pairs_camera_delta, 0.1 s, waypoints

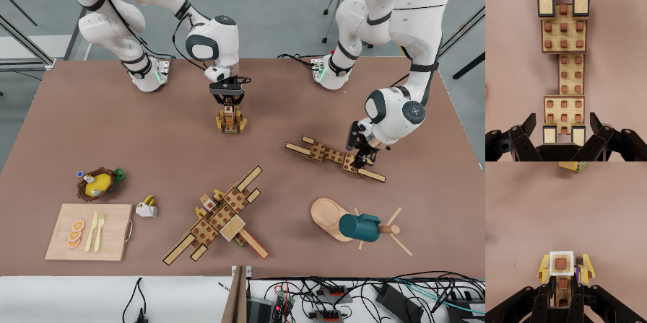R -61 -247 913, -1 58 81, -100 -5 3, 32. L 507 -21 900, 3 35 94, 37 -87 32, 89. Camera 939, -2 -34 -94

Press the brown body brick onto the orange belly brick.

R: position x=+0 y=+0 z=+0 grip=-32 | L: position x=+0 y=+0 z=+0 rotation rx=+0.4 ry=+0.4 rz=-0.4 grip=+1
